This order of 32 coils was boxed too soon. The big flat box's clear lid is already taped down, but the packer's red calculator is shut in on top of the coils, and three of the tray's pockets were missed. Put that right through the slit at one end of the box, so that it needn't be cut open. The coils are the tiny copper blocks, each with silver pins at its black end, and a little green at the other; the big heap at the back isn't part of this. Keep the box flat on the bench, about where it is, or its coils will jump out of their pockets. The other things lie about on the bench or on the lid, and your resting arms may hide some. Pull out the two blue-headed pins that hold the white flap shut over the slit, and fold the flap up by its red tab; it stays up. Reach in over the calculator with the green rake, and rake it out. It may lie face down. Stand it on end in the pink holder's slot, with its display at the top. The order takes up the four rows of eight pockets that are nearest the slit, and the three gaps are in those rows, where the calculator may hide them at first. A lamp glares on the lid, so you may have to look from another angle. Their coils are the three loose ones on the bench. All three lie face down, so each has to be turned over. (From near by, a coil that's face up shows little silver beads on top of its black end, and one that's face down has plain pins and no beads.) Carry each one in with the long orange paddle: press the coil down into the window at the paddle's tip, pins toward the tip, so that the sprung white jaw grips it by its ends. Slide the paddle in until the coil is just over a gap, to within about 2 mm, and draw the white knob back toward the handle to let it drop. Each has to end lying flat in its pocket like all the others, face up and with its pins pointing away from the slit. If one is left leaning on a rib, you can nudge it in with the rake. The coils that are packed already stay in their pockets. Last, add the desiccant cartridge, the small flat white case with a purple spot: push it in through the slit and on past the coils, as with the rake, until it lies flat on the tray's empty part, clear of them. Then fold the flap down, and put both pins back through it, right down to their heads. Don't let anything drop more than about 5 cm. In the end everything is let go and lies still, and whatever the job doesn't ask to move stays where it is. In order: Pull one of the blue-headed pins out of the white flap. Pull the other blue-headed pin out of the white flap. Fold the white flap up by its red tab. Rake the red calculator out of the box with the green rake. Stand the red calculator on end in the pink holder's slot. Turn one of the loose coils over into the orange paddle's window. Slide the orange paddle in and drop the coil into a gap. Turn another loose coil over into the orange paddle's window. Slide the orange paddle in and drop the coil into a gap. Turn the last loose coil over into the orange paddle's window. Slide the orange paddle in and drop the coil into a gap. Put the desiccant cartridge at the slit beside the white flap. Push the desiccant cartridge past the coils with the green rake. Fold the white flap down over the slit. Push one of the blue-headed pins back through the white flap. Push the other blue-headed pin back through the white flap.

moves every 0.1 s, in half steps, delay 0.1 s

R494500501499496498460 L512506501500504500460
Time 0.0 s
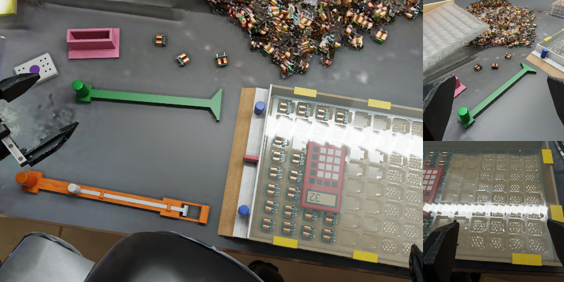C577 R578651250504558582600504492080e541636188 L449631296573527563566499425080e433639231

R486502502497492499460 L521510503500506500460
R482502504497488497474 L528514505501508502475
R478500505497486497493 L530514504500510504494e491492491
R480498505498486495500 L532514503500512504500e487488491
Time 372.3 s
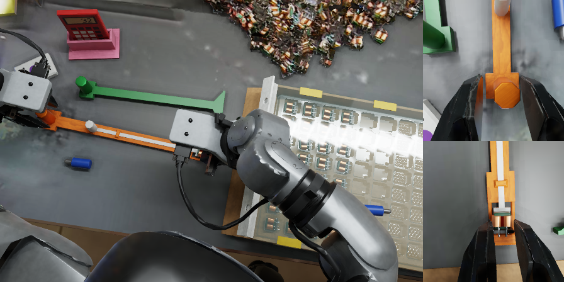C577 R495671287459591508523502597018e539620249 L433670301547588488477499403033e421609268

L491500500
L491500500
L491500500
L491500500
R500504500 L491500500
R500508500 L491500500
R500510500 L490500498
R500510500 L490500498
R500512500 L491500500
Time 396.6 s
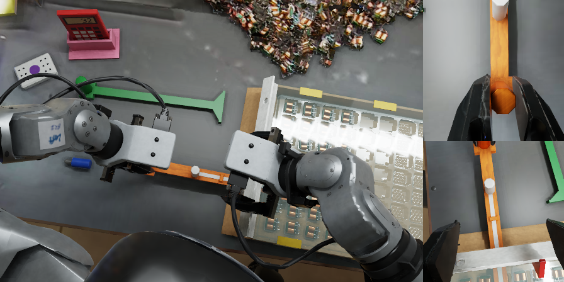C577 R505653277438576517528501596078e558619232 L476662280544589490480499402018e422593269

R537484503497504493500 L479500507
R536484501498504495500 L478500505
R534482502498504495500 L477500504
R529486502498504496500 L482500504
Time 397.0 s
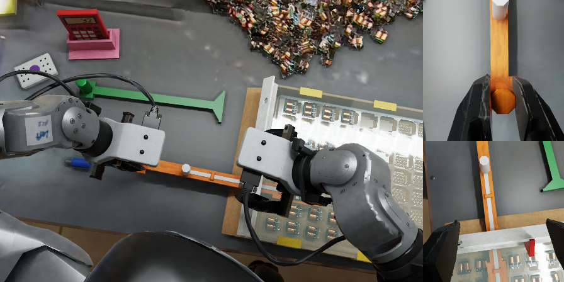C577 R510651277441579517528501596078e560616232 L472662281544589490480499402018e423588268

R528484503498504496500 L484500503
R532484503498504495500 L480502505
R536482506498504495500 L474502505
R537482505498506495500 L473502508
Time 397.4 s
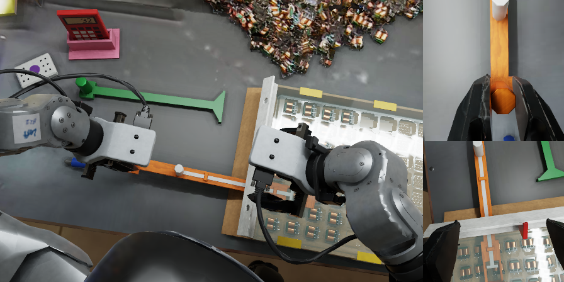C577 R515648277444581516529501596078e562613232 L470662281545589489479499402018e424585268

R537482505498506495500 L472502506
R530484504498504495500 L477502504
R531484506498504496500 L476502504
R535486504498506495500 L474502505
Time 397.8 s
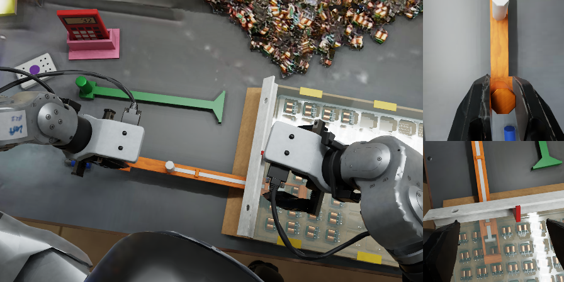C577 R520646277447584515530501595078e564610231 L467662282546588490480499402018e425583268

R539484504499506494500 L470502507
R537482505499506494500 L469502505
R539484504499506494500 L469502505
R533486505499506494500 L473502503
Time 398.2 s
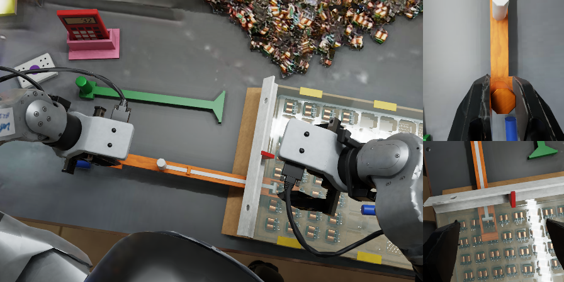C577 R525644277450585515531502595078e565607230 L463662283546588490480499402018e425582267

R524490504500504496500 L469502505
R516494506 L463502506e494502492
R512496508 L458504508e492502493
R512496508 L459506506
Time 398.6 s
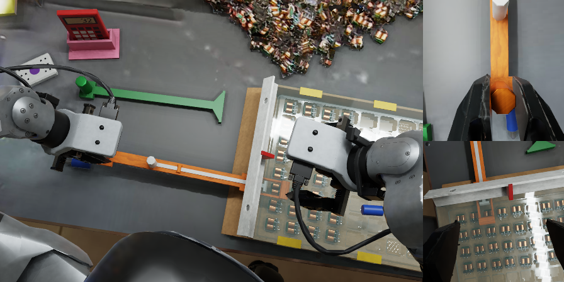C577 R527643276452586514531502595078e565606229 L459662284546588490480500402018e425581267

R511496506 L456506500
R511496506 L457502506
R511496506 L457502506499500503490
R511496506 L458502508
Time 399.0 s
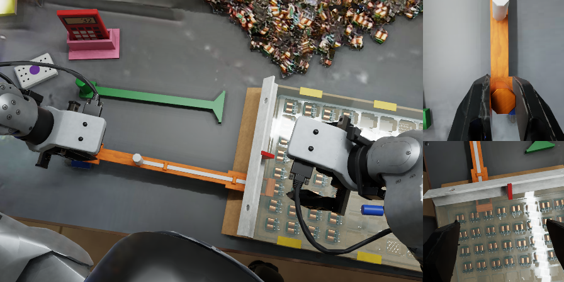C577 R527643277452586514531502595078e566605229 L454662285546588490480499402018e425582266

R511496506 L459502506
R511496506 L456502505
R509496505 L455502503
R506496504 L458502504
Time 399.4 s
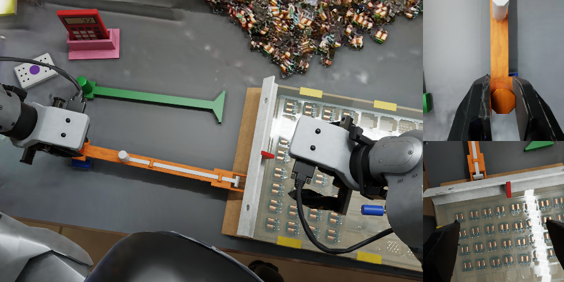C577 R528643277452587514532502595078e566605229 L448662286546588489479499402018e424583266

R503498503 L459500497
R502498504 L458500490
R502498504 L457498487
L461498491
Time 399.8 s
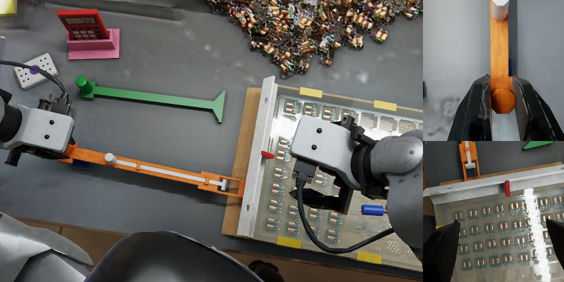C577 R528643277452587515532501595078e566605229 L443662285547588488478498402018e424583267

L463498486
L463498482502496504490
L459496477
L461496478
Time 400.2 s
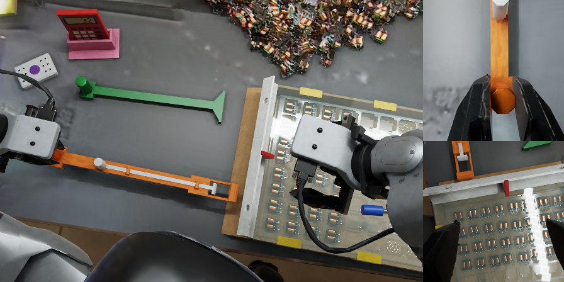C577 R528643277453587515532501595078e566605229 L440662283548587489479499402018e424583266

L459496477
L459496477497498503490
L457496473
L460496474
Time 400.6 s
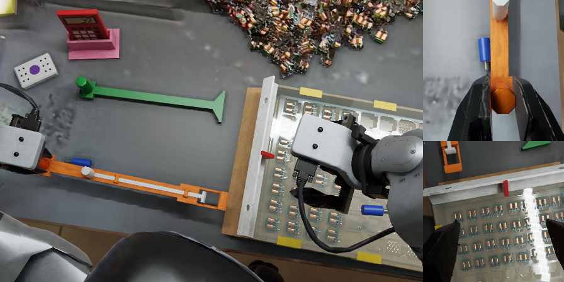C577 R528643277453587515533501595078e566605229 L435661279548587489479500402018e423583266

L462498475
L465502476498496505490
L465504476498496505490
L469504479498498505490
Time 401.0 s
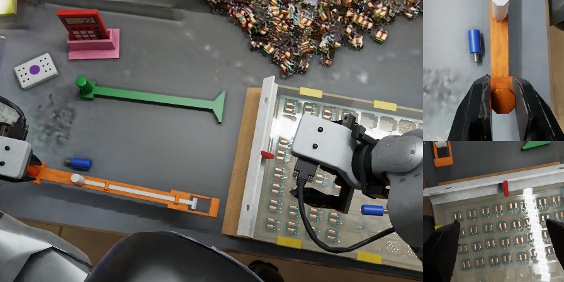C577 R528643277453587515533501595078e566605229 L432661276549586490480500402018e423585266

L472508482498498505490
L476512487496498506490
L476514487496498506490
L475512489497498508490
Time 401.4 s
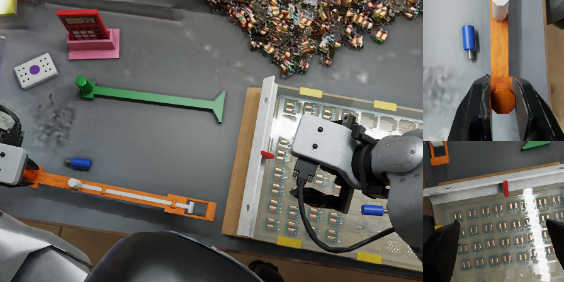C577 R528643277452587515533501595078e566605229 L431663275551586491480501402018e422586266

L476510491497498508490
L481510491497498508490
L481512491497498508490
L481512491497498508490
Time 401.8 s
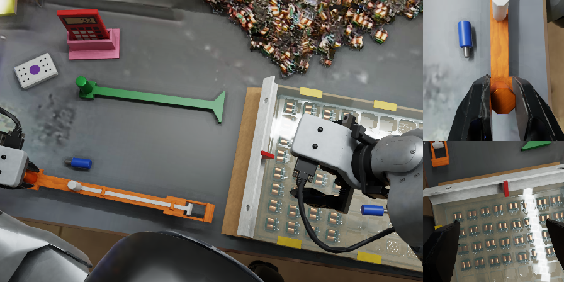C577 R528643277452587515533501595078e566605229 L430664274550586490480500402018e422588266

L481512493498498505490
L480510496499498507490
L480510496499498507490
L482510495499498507490
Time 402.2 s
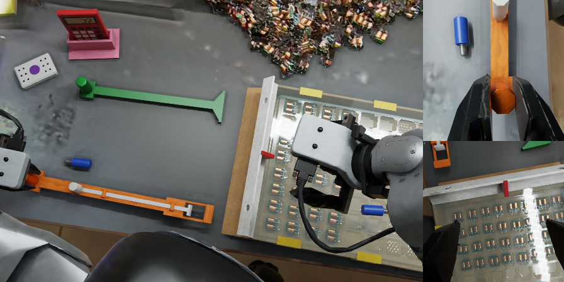C577 R528643277452587515533501595078e566605229 L430666274550586490480500402018e421590266

L484512494499498507490
L482512495499500507490
L482512495498500505490
L483510497498500505490
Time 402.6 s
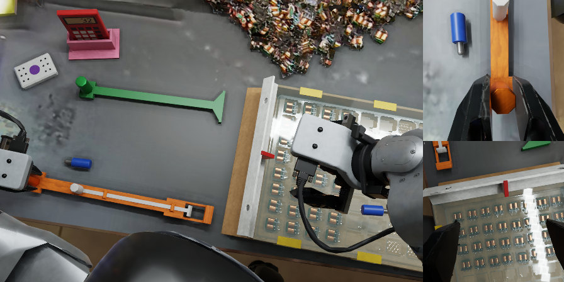C577 R528643277452587515533501595078e566605229 L430668274550586490480500402018e421591266

L483504497499498507490
L483500497499498507490
L484500494498498505490
L482500495498500505490
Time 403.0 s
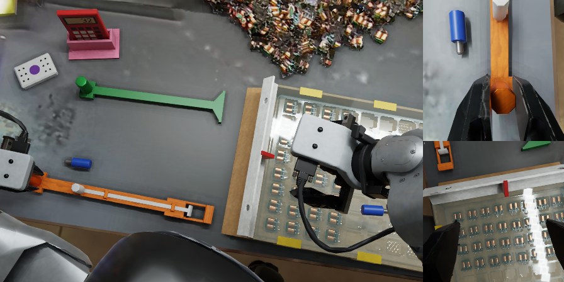C577 R528643277452587515533501595078e566605229 L430669274550586490481500402018e420592266

L482500495498500505490
L484500494499498507490
L484500494498498505490
L483500492496498506490
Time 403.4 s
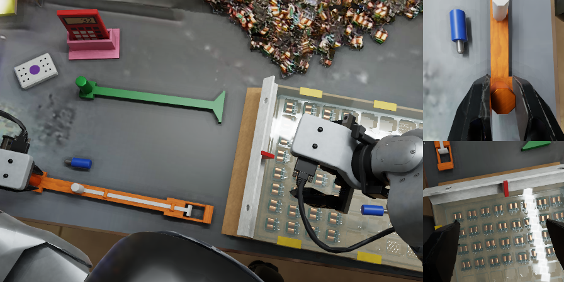C577 R528643277452587515533501595078e566605229 L430670274550586490480500402018e420592266

L482498495498498505490
L484498494499498507490
L482498495499498507490
L481500493497500508490
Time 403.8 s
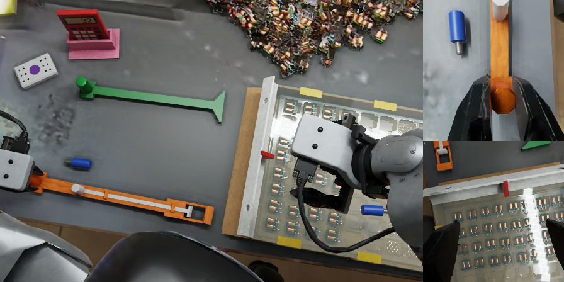C577 R528643277452587515533501595078e566605229 L430669274550586490480500402018e420592266

L482500495496500506490
L482500495498498505490
L482500495498498505490
L484500494498498505490
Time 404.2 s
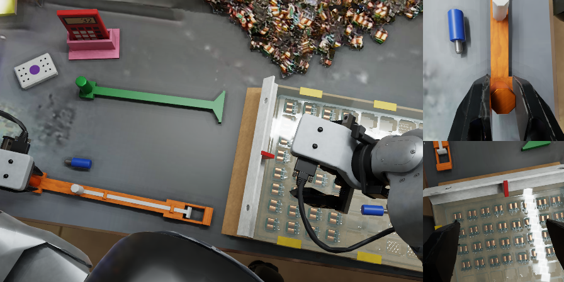C577 R528643277452587515533501595078e566605229 L430669274549586490480500402018e420592266

L484500494499498507490
L484500494498498505490
L484500494498498505490
L482500495498498505490
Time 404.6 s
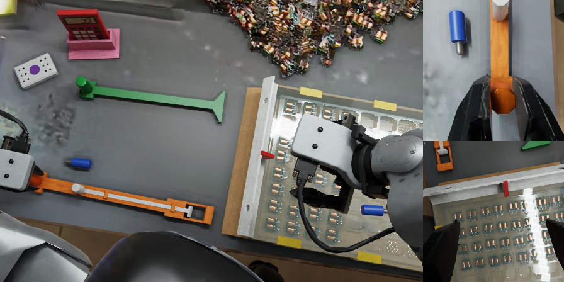C577 R528643277452587515533501595078e566605229 L430670274550586490480500402018e420592266

L481500493498498505490
L481500493496498506490
L483500492496498506490
L483500492497498508490
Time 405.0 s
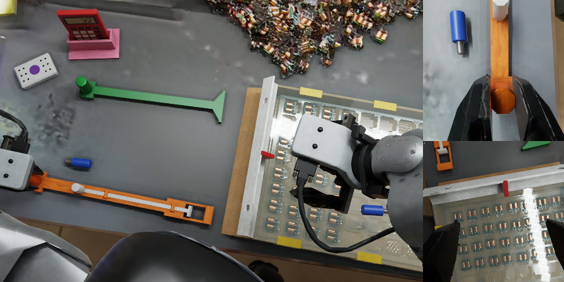C577 R528643277452587515533501595078e566605229 L430669274550586490480500402018e420592266

L482500495499498507490
L482498495499498507490
L483498497498498505490
L482498495498498505490
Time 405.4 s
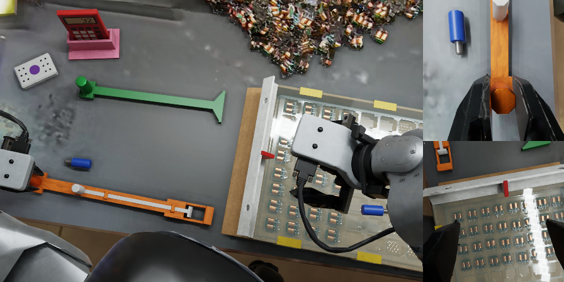C577 R528643277452587515533501595078e566605229 L430670274550586490480500402018e420592266

L482498495498498505490
L484500494498498505490
L482500495499498507490
L482500495499498507490
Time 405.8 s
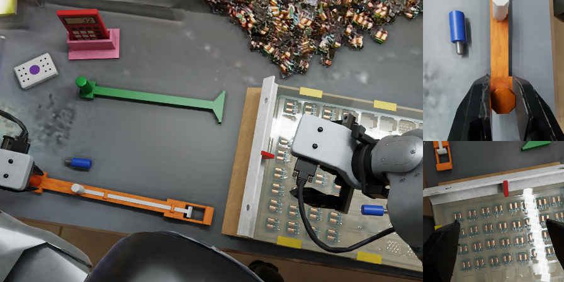C577 R528643277452587515533501595078e566605229 L430669274550586490480500402018e420592266

L483500492498498505523
L482500495498498505523
L481500493498498505518
L481502491497498508500
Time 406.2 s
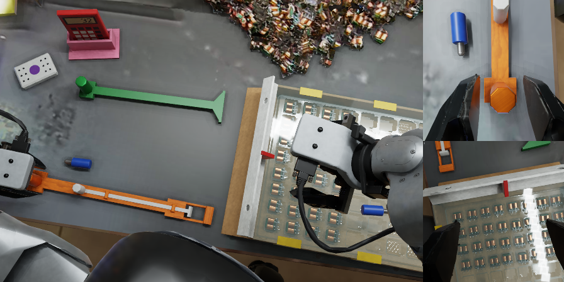C577 R528643277452587515533501595078e566605229 L430669274550586490480501402038e420592266

L481500491497498508500
L481500491497498508500
L481500493497498508500
L479488492497498508500
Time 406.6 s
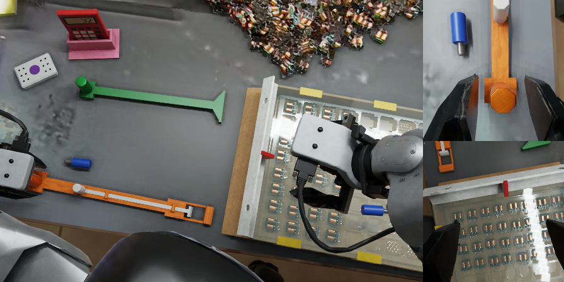C577 R528643277452587515533501595078e566605229 L431669274550586490480501402040e420592266

L475476494497498508500
L475468494496498506500
L478468495498498505500
L478474495498498505500
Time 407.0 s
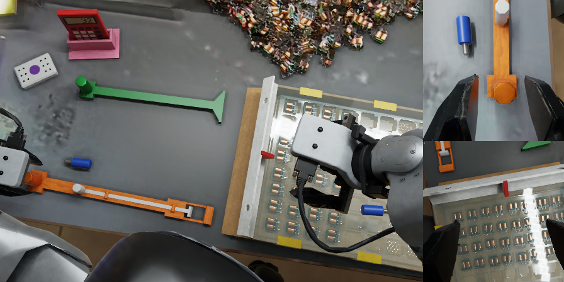C577 R528643277452587515533501595078e566605229 L430665275550586491479501402040e421589266

L478474501497494508522
L480476509498490510522
L479474516499486512512
L481482511498488510500
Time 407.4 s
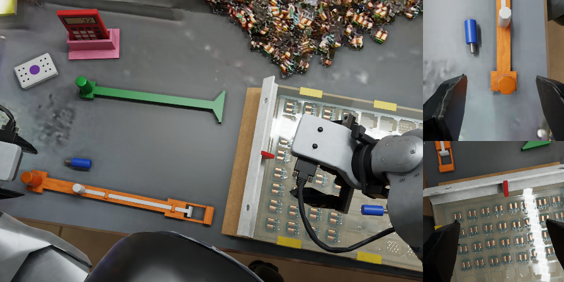C577 R528643277452587515533501595078e566605229 L429661276549587491481501402061e422586266

L481488515497486512500
L481494522498482514500
L481496531499480516500
L484498532498480514500
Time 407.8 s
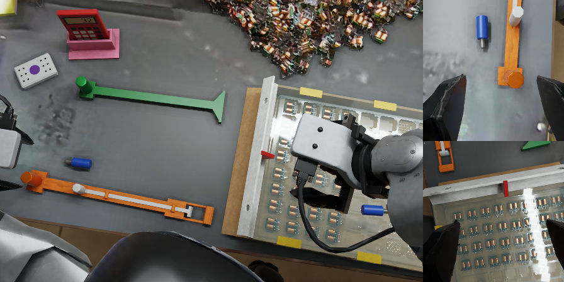C577 R528643277452587515533501595078e566605229 L429659280546589493488499401062e424583266

L483500530500482513500
L484498532500482513500
L482496532500480513500
L482496537500480515500
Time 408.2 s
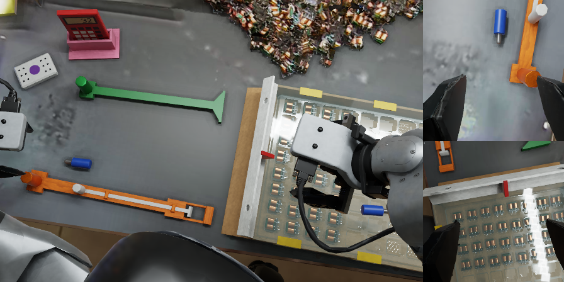C577 R528643277452587515533501595078e566605229 L428659284542591496496497400062e424582266

L482496537500480515500
L483494536501480513500
L483494536501480513500
L482494537501480513500
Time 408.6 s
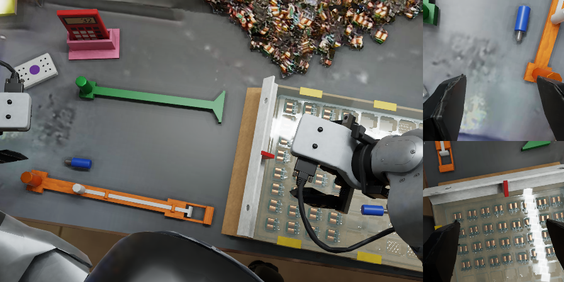C577 R528643277452587515533501595078e566605229 L428659290537593499506497400062e425581266

L482494539502480514500
L482492539501480513500
L482492537501482513500
L481492540501482513500
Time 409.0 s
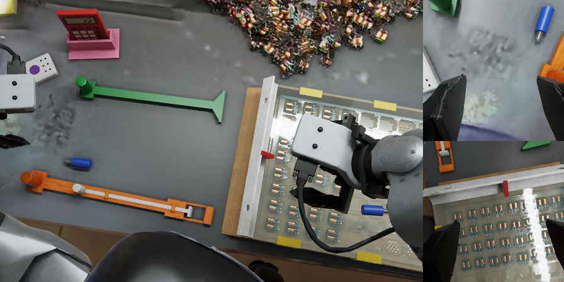C577 R528643277452587515533501595078e566605229 L427659296532595502515497401062e425580267

L481494541501480513500
L482494543503480512500
L482492543503480512500
L481492541503480512500
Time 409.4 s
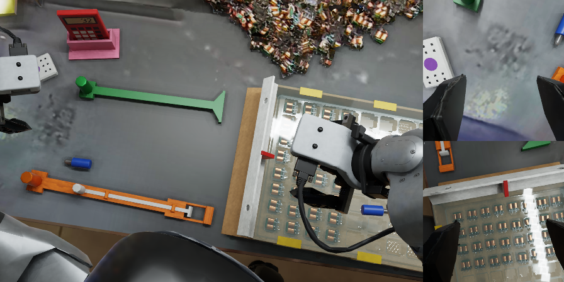C577 R528643277452587515533501595078e566605229 L427659301527596504524497403062e425582267

L481492540503482512500
L480494538503484512500
L480494538503486512500
L479494536503488512500
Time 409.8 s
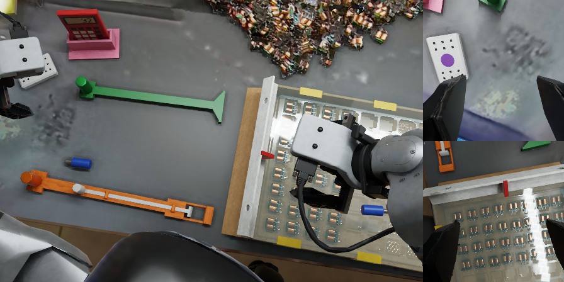C577 R528643277452587515533501595078e566605229 L426659307522597506532498405062e424584268

L480492533505488511500
L481490531504490509500
L483490525503490507500
L482492524503492507500
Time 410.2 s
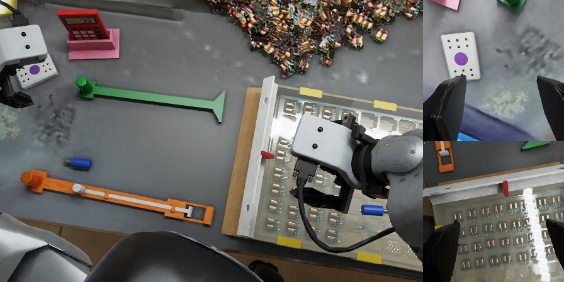C577 R528643277452587515533501595078e566605229 L425659311519598507537500407062e423588268

L482494524503492507500
L482494524503494507500
L481492522503494507500
L480492520503494507500
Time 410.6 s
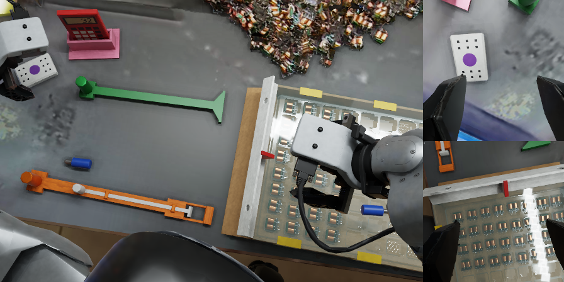C577 R528643277452587515533501595078e566605229 L425660314517598508539500408062e422592269

L481494517503492507500
L483494516502492505500
L483494516502494505500
L484494518502494505500
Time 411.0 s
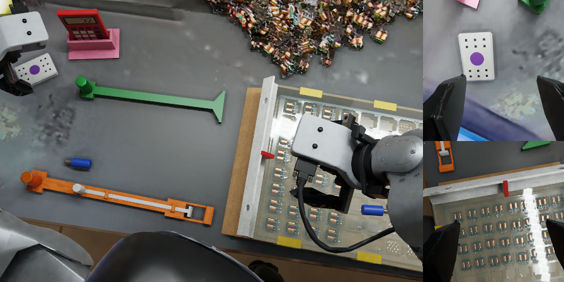C577 R528643277452587515533501595078e566605229 L424660316516598508541501409062e422595269

L483494516502494505500
L483494516502494505500
L483494516502494505500
L483494516502494505500
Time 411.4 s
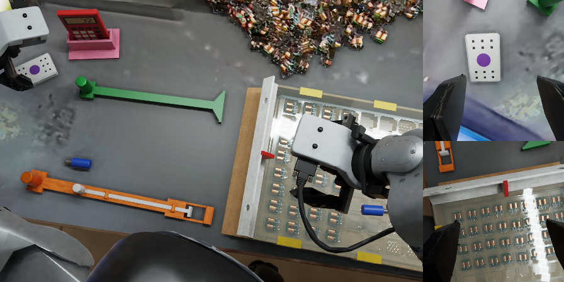C577 R528643277452587515533501595078e566605229 L424660318515599508542502409062e422598270

L483494512502494505500
L484496507502494505500
L486496504502496504500
L488494503
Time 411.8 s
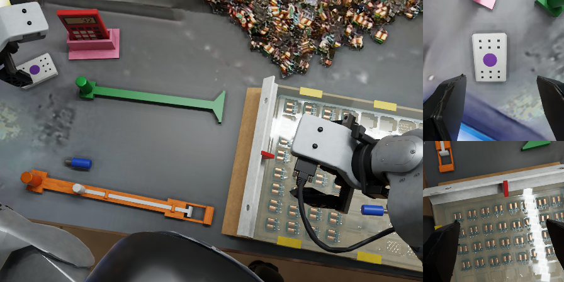C577 R528643277452587515533501595078e566605229 L423660319513599509543502410062e422599271

L491494504
L491494504
L491494504
L491494504
L491494504
L491494504
L491494504
L490494502
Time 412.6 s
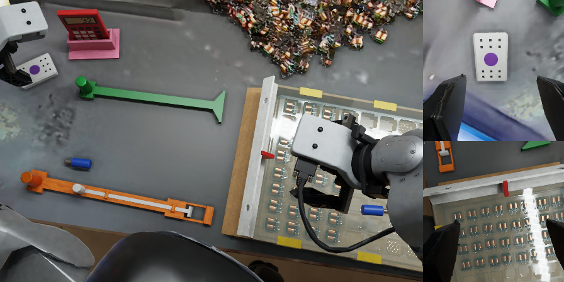C577 R528643277452587515533501595078e566605229 L422660319513599509544503410062e422600271

L493494503
L495494502
L493494503
L492496501
L492496501
L492496501
L494496501
L494496501
L494496501
L494496501
L489506501
L484518503
L479524503
L477524504
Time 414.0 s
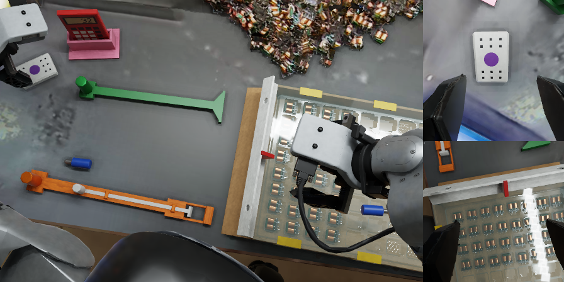C577 R528643277452587515533501595078e566605229 L422663320513599509544502410062e423601271

L482512504
L485512505
L485512505
L484516503
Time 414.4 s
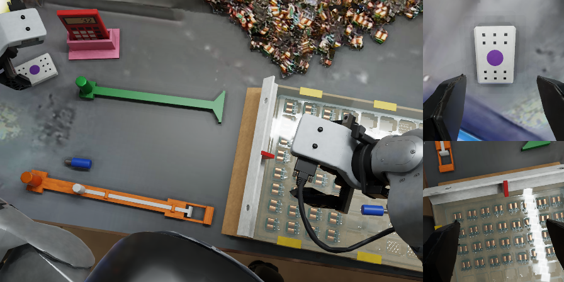C577 R528643277452587515533501595078e566605229 L420666320513599509544503410062e423604272

L481514502
L483514501
L486512502
L487510501
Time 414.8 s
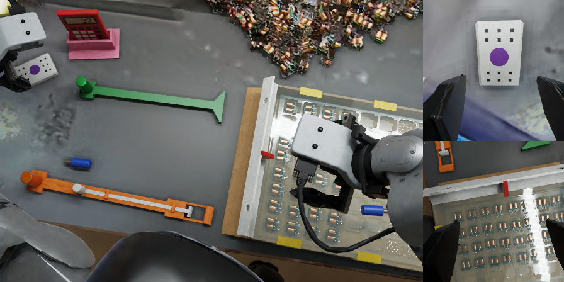C577 R528643277452587515533501595078e566605229 L419670320513599510544503410062e424607273

L487508501
L491508500
L492508501
L492508501
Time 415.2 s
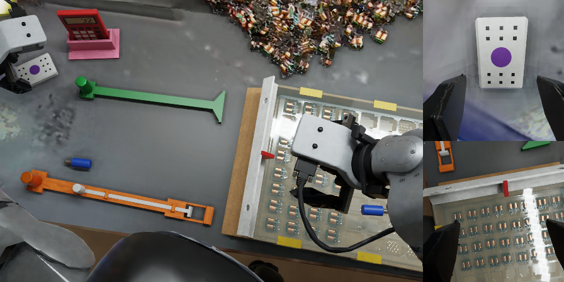C577 R528643277452587515533501595078e566605229 L418672320513599510544503410062e425609273

L491508500
L491508500
L493508499
L493508499
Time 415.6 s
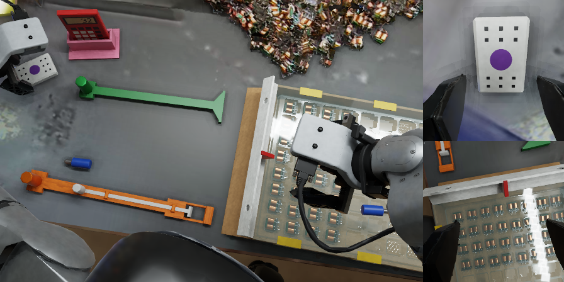C577 R528643277452587515533501595078e566605229 L418674320513599509544503410062e426610274

L492506501
L494504501501498502468
L491500500501498502468
L491498500499498503481
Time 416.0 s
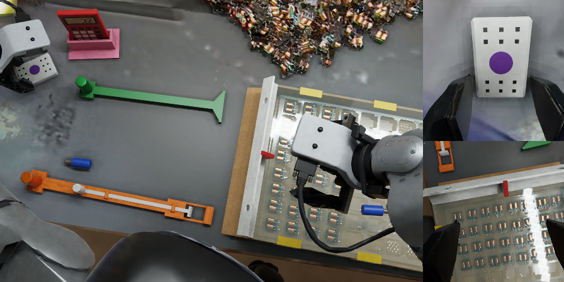C577 R528643277452587515533501595078e566605229 L418675320513599510544503410046e427612274

L491496500500498504489
L491498500500498504489
L493498499501500502489
L493492499
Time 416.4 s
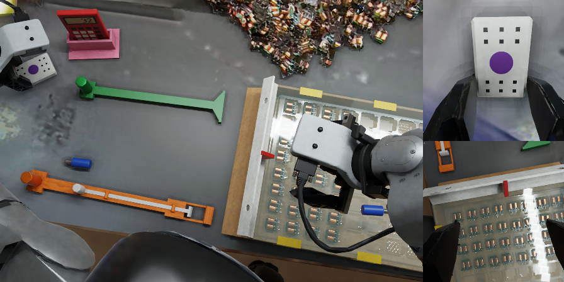C577 R528643277452587515533501595078e566605229 L418675320512599510545503411042e426611274

L495486498
L495486498
L496490502
L496494502
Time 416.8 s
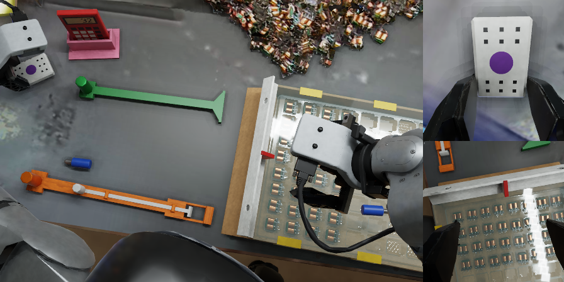C577 R528643277452587515533501595078e566605229 L417674320512599509544503410042e426610274

L494496501
L495496502
L495494502
L495496502
L496496500
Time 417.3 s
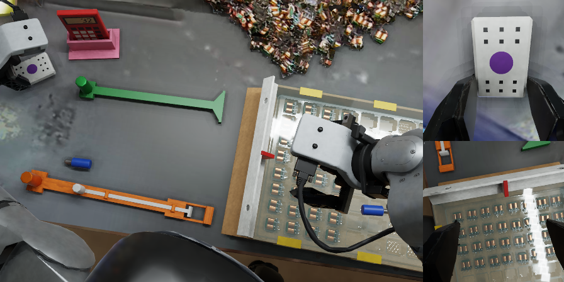C577 R528643277452587515533501595078e566605229 L418674320512599510544503410042e426610274

L494496501
L496496500
L494494501
L496496502
L495496502
R509500505 L494484496
R516500510 L497474488500500500490
R522500514500498500500 L500468485501502497490
R521502512 L505470491
